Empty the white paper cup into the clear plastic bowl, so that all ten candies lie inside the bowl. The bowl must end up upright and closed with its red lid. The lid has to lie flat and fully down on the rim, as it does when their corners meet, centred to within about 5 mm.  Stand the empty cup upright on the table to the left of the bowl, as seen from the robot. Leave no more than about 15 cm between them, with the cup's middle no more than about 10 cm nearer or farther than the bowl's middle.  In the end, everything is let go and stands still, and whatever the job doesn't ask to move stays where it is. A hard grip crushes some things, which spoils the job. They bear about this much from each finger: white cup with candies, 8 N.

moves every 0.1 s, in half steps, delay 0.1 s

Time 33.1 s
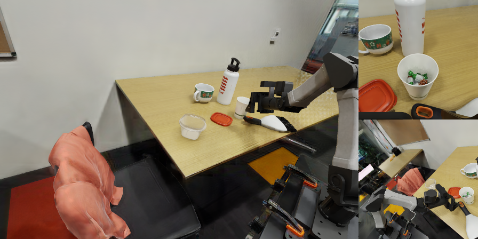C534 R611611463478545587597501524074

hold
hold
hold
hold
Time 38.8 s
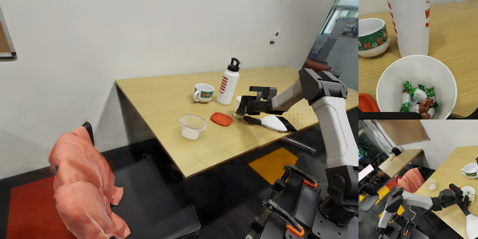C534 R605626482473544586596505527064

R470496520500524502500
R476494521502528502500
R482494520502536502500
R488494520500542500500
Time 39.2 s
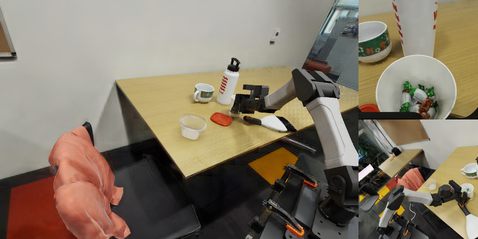C534 R598626484480544587598506519065

R489496522500548500500
R488496520502552502500
R492496519502556502500
R494496517502558502500
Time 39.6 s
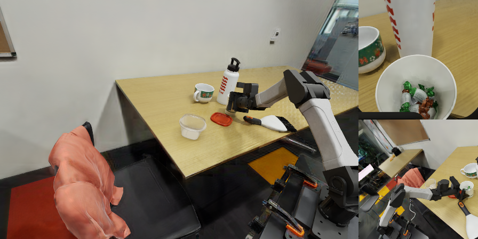C534 R594626487498546589600506500065

R500498514504554501500
R501498510504548501500
R511498505504536500500
R514498502504524500500
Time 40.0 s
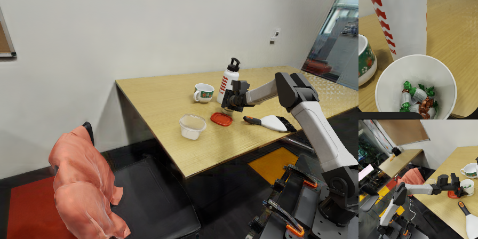C534 R591626489515546588598506480064

R518498502504516500514
R516498500502512498510
R514498500502510498506
R512498501502508498500
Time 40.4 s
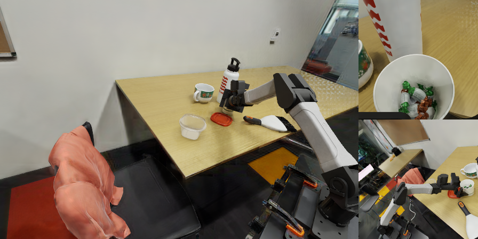C534 R592626489519545587597506476074

R510496501502506498500
R506498501
R504498501
R503506506501506496500
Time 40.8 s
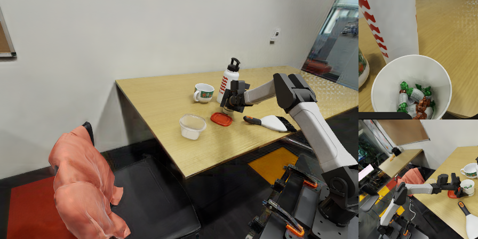C534 R593626489521545587596506473074

R501514512499512490500
R503522508503510490500
R500524500507506491500
R500518496511502493500
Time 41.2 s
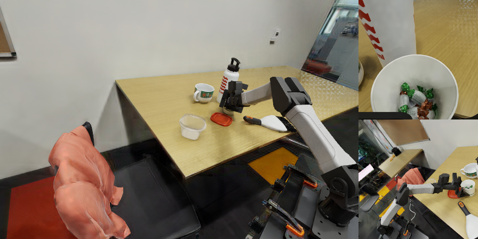C534 R594628491527541587595504468074

R503518492509500491500
R504524487506498487500
R506534483504498485500
R504540481502498486500
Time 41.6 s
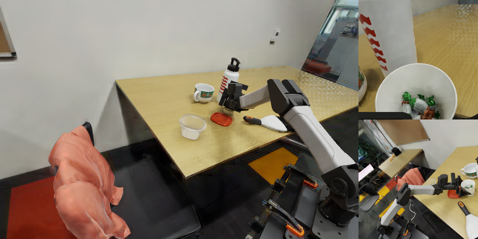C534 R594624493529528591594507467074

R504540479502498486500
R504536481500498486500
R506532483500498486500
R504528483497496488500
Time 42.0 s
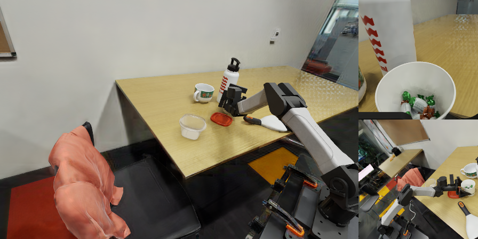C534 R594625494531520593594507467074

R504530481493496489500
R502530482491496491500
R502528484491498491500
R502528484491498493500
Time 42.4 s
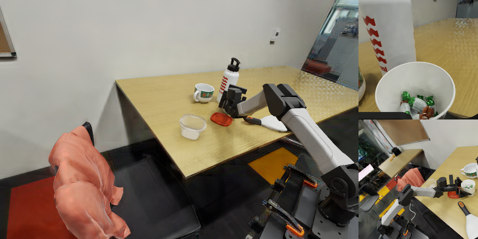C534 R594625493531520593594505468074

R500524486491498495500
R499516492496498497500
R498506496
hold
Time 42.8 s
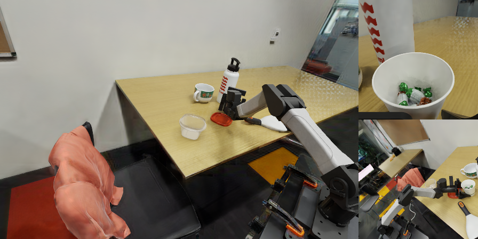C534 R595628491531522593595501468074

hold
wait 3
R497498504500498502500
R493498507498496502500
R496498515500500500500
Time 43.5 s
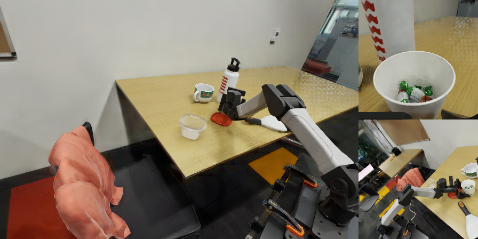C534 R595629491531522592595501468074

R499496522502502500500
R500486530506506499500
R504476532506508497500
R505468528508508499500
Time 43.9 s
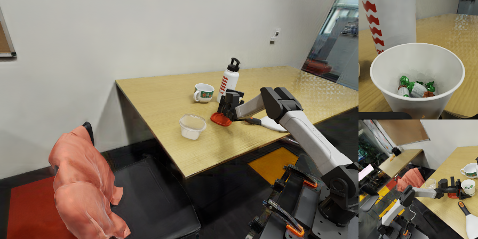C534 R594632493532524592594499467074

R504468520508506499500
R504474514506504499500
R503478512
R503478512
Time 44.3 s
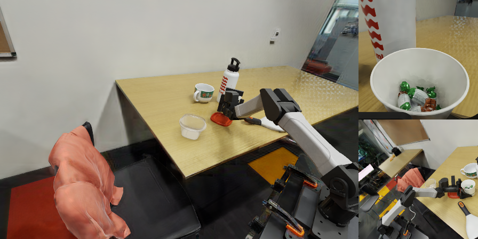C534 R595631494533523591594498466074

R501476512506502501495
R501478510504502501495
R501486508
R503488506
